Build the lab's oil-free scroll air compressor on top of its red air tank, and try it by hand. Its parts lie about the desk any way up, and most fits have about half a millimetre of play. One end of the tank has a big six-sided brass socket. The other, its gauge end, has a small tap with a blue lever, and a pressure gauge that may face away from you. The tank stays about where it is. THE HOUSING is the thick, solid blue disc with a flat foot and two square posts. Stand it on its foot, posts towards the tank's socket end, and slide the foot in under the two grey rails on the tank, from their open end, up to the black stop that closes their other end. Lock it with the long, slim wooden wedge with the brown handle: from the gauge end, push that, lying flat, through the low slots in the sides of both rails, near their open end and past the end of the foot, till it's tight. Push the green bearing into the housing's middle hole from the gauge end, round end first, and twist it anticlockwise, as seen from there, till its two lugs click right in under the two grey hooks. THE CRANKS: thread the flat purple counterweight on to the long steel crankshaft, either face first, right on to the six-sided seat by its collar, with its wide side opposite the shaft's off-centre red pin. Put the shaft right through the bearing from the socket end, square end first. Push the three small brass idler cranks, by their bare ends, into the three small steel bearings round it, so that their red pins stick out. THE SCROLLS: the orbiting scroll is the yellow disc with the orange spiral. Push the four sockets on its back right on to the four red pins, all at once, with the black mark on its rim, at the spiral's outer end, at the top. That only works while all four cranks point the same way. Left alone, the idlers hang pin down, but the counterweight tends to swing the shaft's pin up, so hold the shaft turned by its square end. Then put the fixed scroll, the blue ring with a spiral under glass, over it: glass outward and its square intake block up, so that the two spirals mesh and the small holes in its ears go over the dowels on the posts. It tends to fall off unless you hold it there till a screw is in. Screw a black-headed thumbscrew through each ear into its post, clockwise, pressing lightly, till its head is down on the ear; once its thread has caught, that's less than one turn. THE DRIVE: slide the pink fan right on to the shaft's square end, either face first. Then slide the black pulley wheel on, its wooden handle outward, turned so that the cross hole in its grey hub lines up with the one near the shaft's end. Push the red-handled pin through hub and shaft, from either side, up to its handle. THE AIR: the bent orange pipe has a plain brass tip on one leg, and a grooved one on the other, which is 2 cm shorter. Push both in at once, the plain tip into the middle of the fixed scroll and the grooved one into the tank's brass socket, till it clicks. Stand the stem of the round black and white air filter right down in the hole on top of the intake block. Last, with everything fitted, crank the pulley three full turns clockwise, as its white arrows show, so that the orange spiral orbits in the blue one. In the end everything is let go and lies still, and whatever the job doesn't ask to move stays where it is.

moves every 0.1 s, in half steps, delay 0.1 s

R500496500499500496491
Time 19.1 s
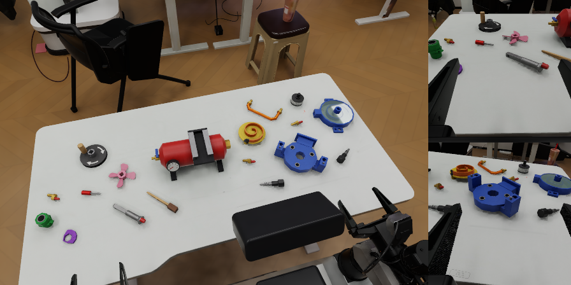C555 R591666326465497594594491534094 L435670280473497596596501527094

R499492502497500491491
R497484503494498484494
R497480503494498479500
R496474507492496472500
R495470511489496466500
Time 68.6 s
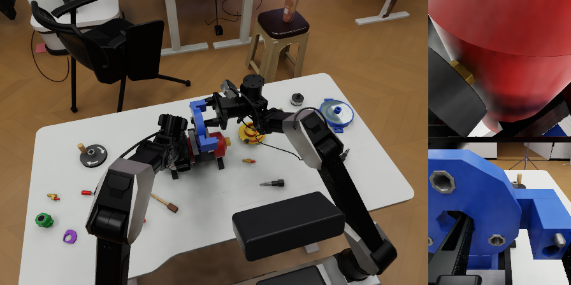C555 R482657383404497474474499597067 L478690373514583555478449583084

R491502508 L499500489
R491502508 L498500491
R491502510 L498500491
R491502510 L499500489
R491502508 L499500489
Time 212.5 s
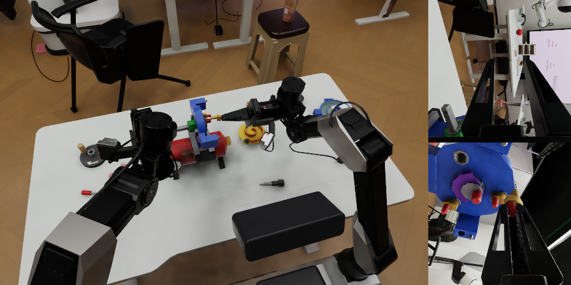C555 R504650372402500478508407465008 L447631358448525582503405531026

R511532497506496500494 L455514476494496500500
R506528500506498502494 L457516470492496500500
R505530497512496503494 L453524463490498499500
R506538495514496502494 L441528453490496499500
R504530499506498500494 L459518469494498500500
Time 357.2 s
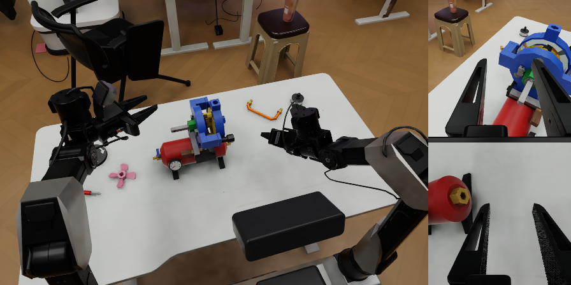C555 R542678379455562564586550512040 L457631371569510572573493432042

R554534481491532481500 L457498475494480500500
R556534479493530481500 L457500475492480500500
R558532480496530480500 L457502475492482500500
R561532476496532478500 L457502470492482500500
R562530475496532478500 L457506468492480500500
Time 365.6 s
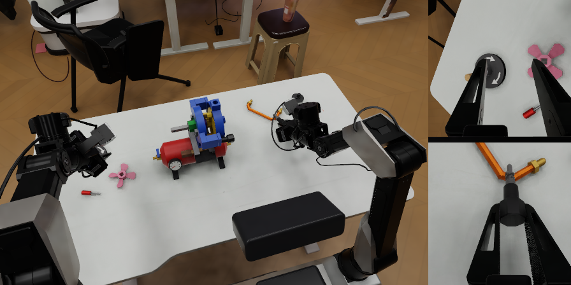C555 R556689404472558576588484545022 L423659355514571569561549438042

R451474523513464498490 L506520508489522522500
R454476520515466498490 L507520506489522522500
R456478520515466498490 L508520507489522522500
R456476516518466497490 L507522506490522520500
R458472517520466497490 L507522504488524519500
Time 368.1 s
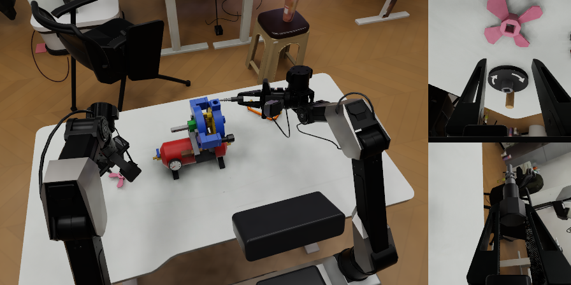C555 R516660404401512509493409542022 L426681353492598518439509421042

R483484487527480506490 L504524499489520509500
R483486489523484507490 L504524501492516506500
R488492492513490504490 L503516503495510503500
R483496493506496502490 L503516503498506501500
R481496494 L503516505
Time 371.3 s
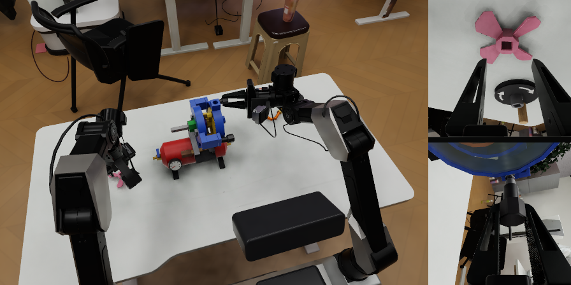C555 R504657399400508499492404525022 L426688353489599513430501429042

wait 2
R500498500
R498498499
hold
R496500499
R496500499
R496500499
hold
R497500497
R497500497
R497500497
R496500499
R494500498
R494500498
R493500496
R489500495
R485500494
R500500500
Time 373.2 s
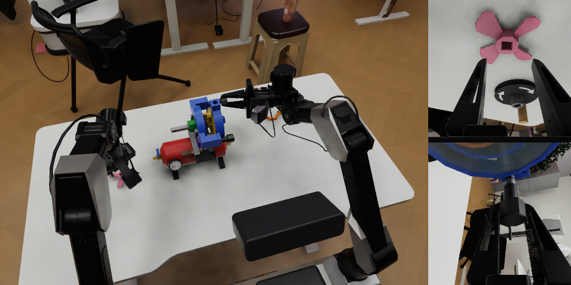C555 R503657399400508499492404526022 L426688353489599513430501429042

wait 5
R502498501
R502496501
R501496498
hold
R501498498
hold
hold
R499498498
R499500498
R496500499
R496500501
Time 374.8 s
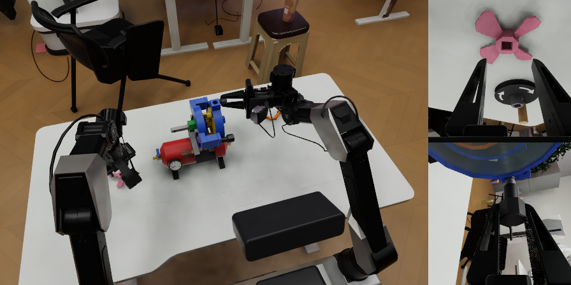C555 R503658398400508498492404526022 L426688353489599513430501429042

R496500501
R496500501
R494500500
R494500500
R490502499
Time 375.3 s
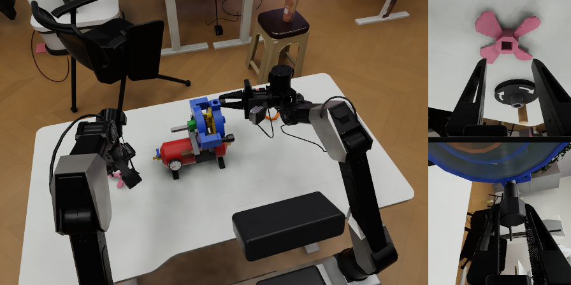C555 R502657398400508498492404526022 L426688353489599513430501429042

R488502498
R488500498
R488500498
R488500498
R490502499
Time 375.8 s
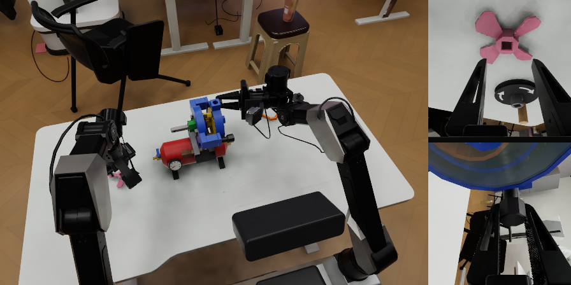C555 R499657397400508498492404525022 L426688353489599513430501429042

R490500499
R492498498
R500500500
hold
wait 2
R498502499500500500517
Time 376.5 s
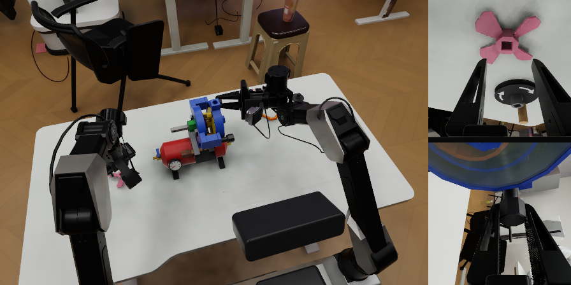C555 R499657397400508498492404525022 L426688353489599513430501429042

R498502499500500500517
R498502499498500499514
hold
hold
hold
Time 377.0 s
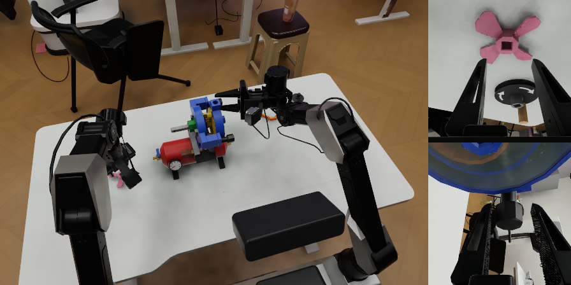C555 R499657397400508498492404525037 L426688353489599513430501429042

hold
R504500501497484503500
R504502499496470507500
R507508506495466509500
R508512507493466508500
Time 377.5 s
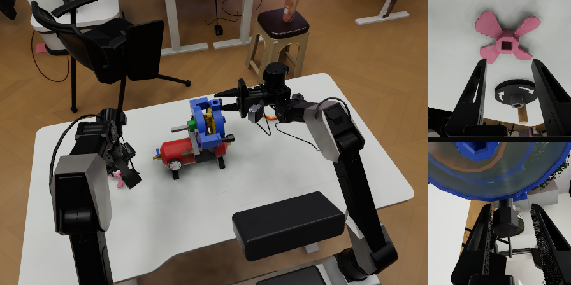C555 R499657395402503481492404526037 L426688353489599513430501429042

R504508507544480515500
R502506507592494527500
R501500502604500531500
R502498501605500531500
R502502501604500531500
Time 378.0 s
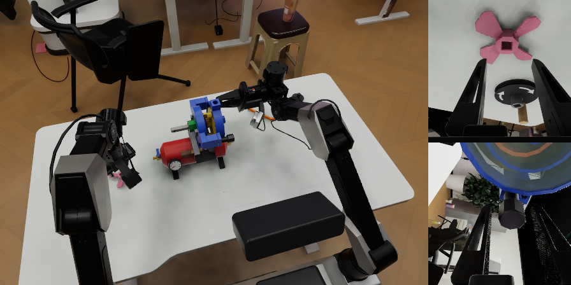C555 R499658396404501473511410458037 L426688353489599513430501429042

R502502501604498531500
R502504499604498531500
R502506501602500530500
R502506501558500517500
R502504501514500502500
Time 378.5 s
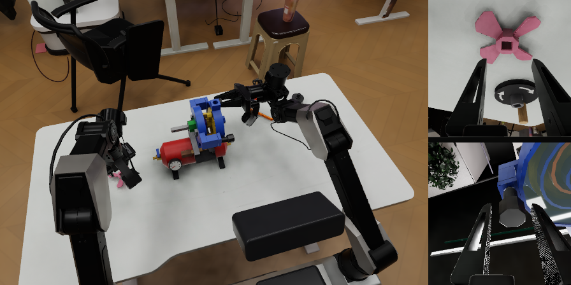C555 R499657396404500473526472408037 L426688353489599513430501429042

R502504501
hold
hold
hold
R504498499501500502500
R506496500
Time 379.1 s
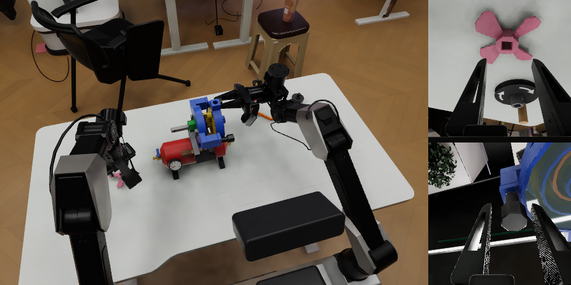C555 R499658396404500473526474407037 L426688353489599513430501429042

R506500502
hold
hold
hold
hold
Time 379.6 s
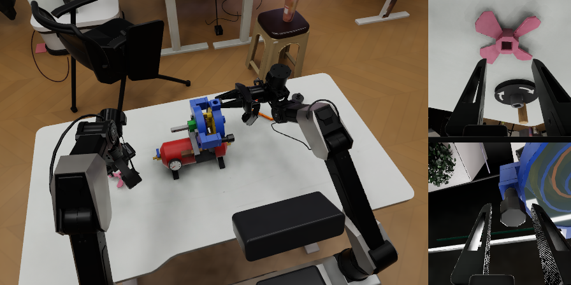C555 R500657396404500473526476407037 L426688353489599513430501429042

hold
hold
R500502500500500500463
R500500500500500500463
R500500500500500500477
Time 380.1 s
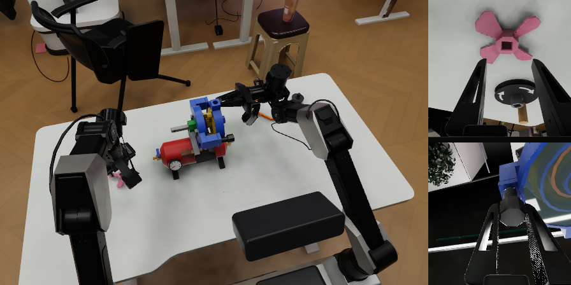C555 R500657396404500473526475407021 L426688353489599513430501429042

R500500500500500500480
R500500500500500500480
R500500500500500500480
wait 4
R496498499
R490496497
R488496497467500490490
R488496497433500480490
R487496496421500477490
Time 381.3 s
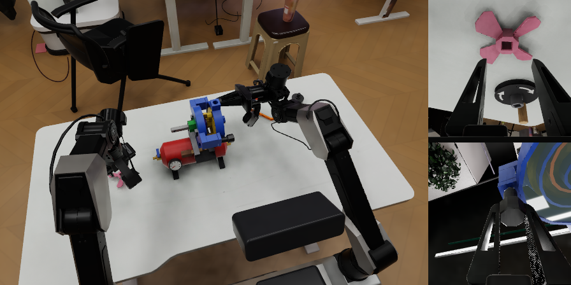C555 R500657396404500473524452416021 L426688353489599513430501429042

R487498496421500477490
R487498496421500479490
R487496496421502479490
R487496496423502477490
R487496496421502477490
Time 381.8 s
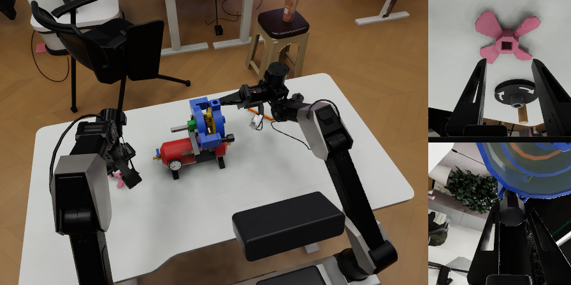C555 R500657396404500472508404472021 L426688353489599513430501429042

R487496496421500477490
R487496496421500477490
R487496496421502477490
R488496497423502477490
R488498498421502477490
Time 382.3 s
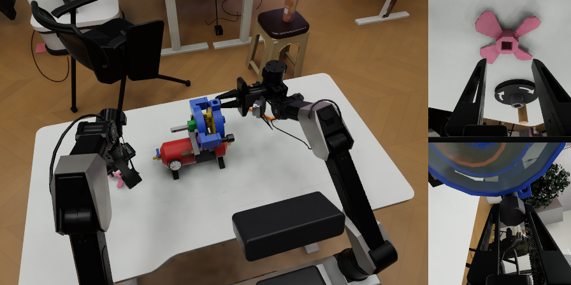C555 R499657396404500472489408537021 L426688353489599513430501429042

R486498498421500477490
R488496497423500477490
R488496497423500477490
R488496497421500477490
R488496497423500477490
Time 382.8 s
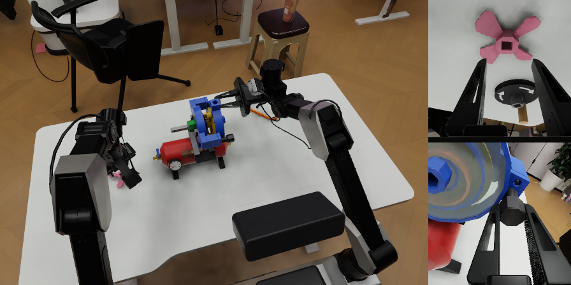C555 R499657396404500471473462588021 L426688353489599513430501429042

R490496497423500477490
R490496497423502477490
R490496497423500477490
R488498497423500477490
R488498497423500477490
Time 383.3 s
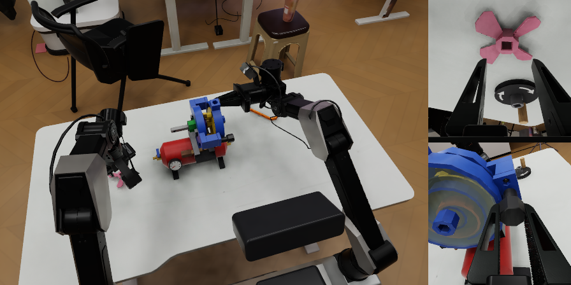C555 R499657396404500471473537589021 L426688353489599513430501429042

R500500500500500500490
R500500500500500500490
R498498499485500495490
R496498499488500497490
hold
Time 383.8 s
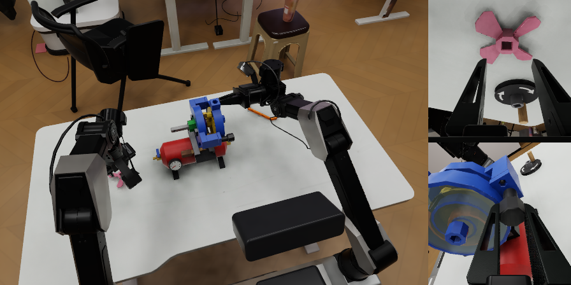C555 R499658396404499471475554580022 L426688353489599513430501429042

hold
R498498499498500499514
R498498499498500499514
R498498499500500500511
hold
hold
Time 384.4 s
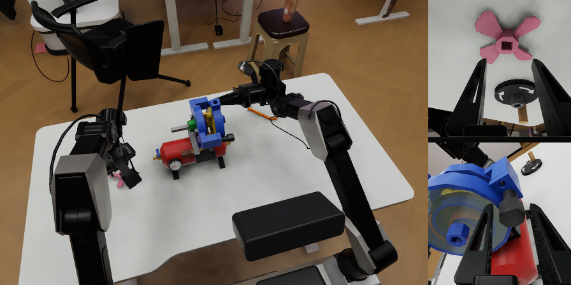C555 R499657396404499471475556579034 L426688353489599513430501429042

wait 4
L499516502
L496530505
L497536503
L496532501498502501500
L496522501
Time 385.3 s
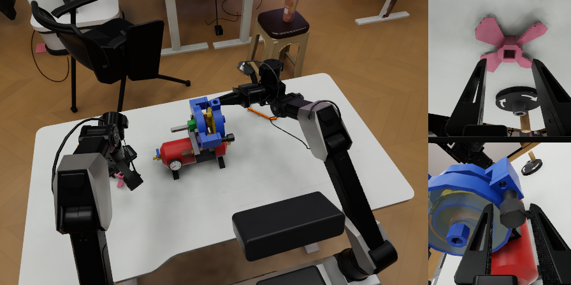C555 R498657396404499471475556579034 L426693354488599513430501429042

L498516501
L498516501
L498516501
L496516501
L495516503
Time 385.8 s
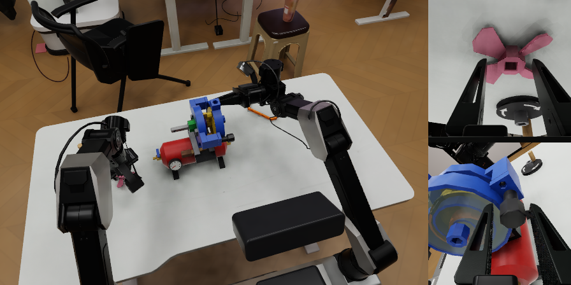C555 R498657396404499471475556579034 L426697354488599512429500429042

L496512501
L498508501
L496502499
hold
hold
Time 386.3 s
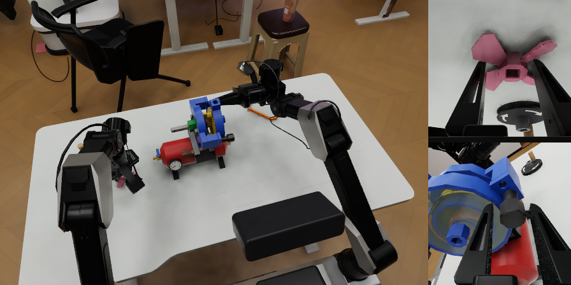C555 R498657396404499471475556579034 L426699354488599512429500430042

hold
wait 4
L500500500500500500460
L500500500500500500460
L500500500500500500472
L502500501500500500475
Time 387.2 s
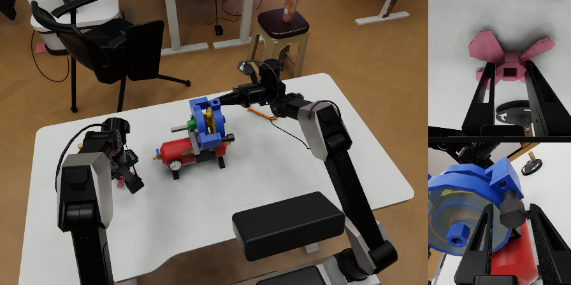C555 R498657396404499471475555579034 L425699354488598512429500430026

L502500501500500500475
L502500501500500500475
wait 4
R510500503 L500486500
R517502505 L500472500
R529500509 L503460509506498495490
R538500513 L507456519511496493490
R547498518496504499500 L513468535519490485490
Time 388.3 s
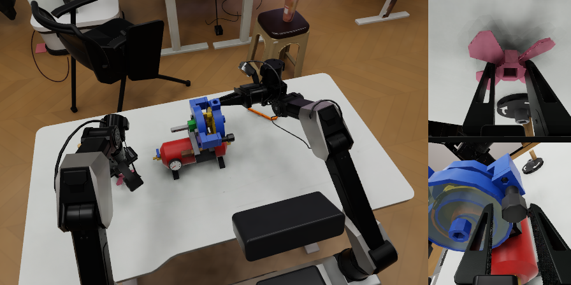C555 R501657396405499470474555580034 L426695355489599513429502429026

R551498519497506497500 L517484549527488479490
R553490518491512495500 L517492555530488476490
R556480517486516492500 L518494553528488475490
R555476510486518492500 L518492551528490475490
R554476508484520491500 L520490552529492473490
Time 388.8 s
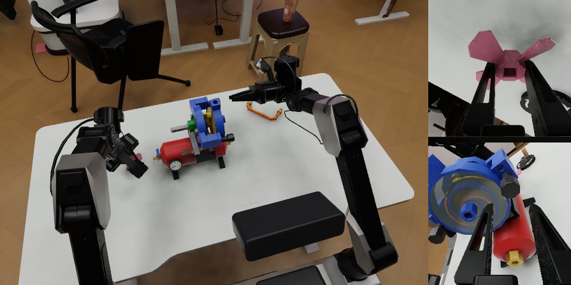C555 R512656400403502477483561577034 L431691367506594535440531427025

R551480503484518491500 L519486547529494473490
R550484500482518490500 L517484547529494473490
R551486496482518490500 L518480543527496473490
R550486494482518490500 L519476541527498473490
R549488490482518490500 L519472535527500473490
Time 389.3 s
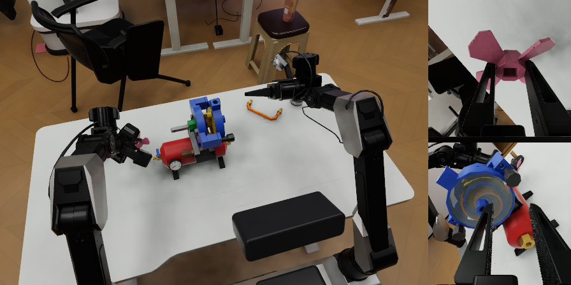C555 R524651399401508493501573568034 L438687381528576558456564437025

R550490488482518490500 L520470531528502471490
R551492484482518490500 L520466525528506471490
R551494482482518490500 L518464522527508473490
R551496477482518490500 L519462514524508474490
R549498477481518492500 L522460509524510474490
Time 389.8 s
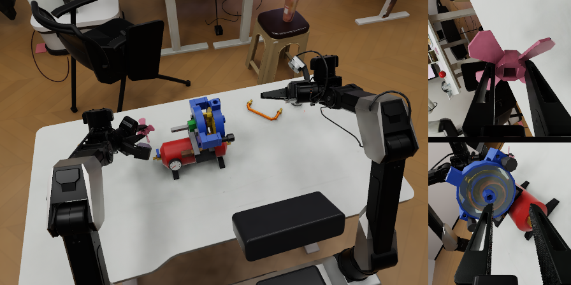C555 R535650395401516505516581556034 L444679387548551571473586457025

R548500472481518492500 L525458499526514474490
R548504471482518490500 L523456492526516474490
R548504466482516490500 L524458482524520476490
R546506466482516490500 L524458476523522478490
R546508464481518492500 L527458466522524482490
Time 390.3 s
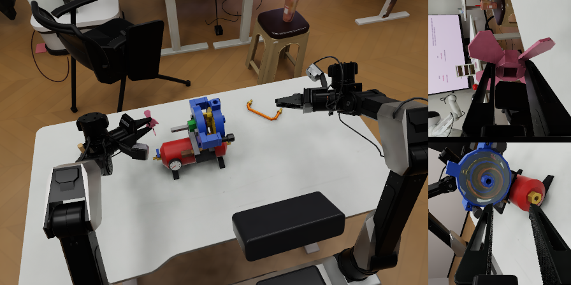C555 R545651388405526515530587540034 L451668385569522569489597480025

R545510461481518492500 L527460460522526483490
R541510462483516493500 L529464450520528487490
R532508468487512494500 L526472449517526491490
R521508477491508495500 L518482461512518493490
R518508482493506496500 L515486469509514497490
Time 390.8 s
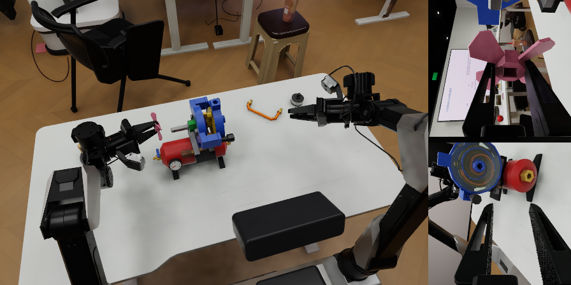C555 R552653381408533522538589527034 L458660375583505555497600496025

R515506486492506498500 L515490471507514498490
R516506488492506498500 L514492473507512498490
R514506489494506498500 L513492479507510498490
R511504493 L508496488502506499490
R508502494 L510498495
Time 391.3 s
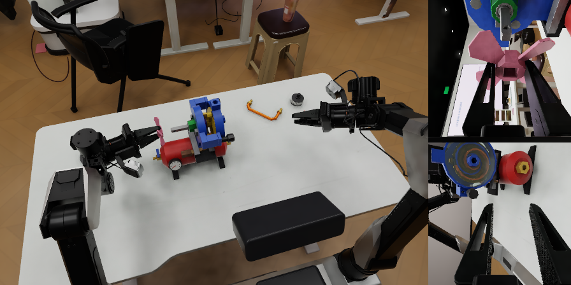C555 R555654377410536523541589521034 L461658369589500546499600502025

R508502494499504498500 L513498498500502500490
R510504495 L520498497
R509502492496504499500 L520498497502504501490
R511504493494504498500 L520496497
R508504494 L513498498
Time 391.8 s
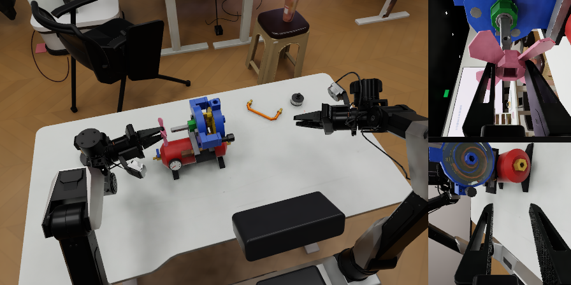C555 R556654376410537524542589519034 L464658369589500545499600502025

R507502498 L509498498
R504500499 L504496499
R504500499
R504502501 L502496499
R504502501
hold
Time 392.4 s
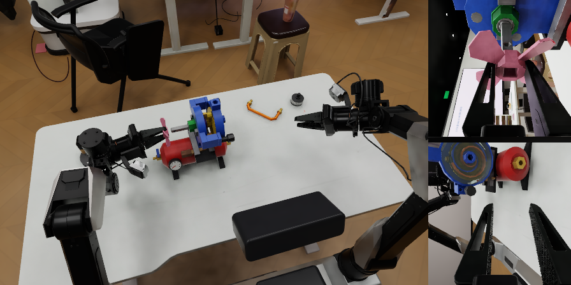C555 R557655376411538525543589517034 L465658368590500544499600502025

hold
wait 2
L505500504499504498490
L510500507495506496490
L508502507497504497490
L503504505
